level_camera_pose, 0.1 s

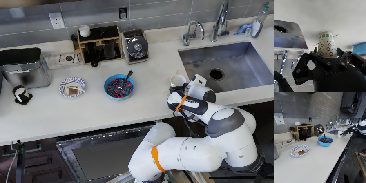R 229 1126 885, -26 65 71, -94 0 -34, 85. Camera 1197, 0 80 60, 100 0 0
R557781471474565571406500466085

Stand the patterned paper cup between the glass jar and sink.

R557781471473564572406499466081
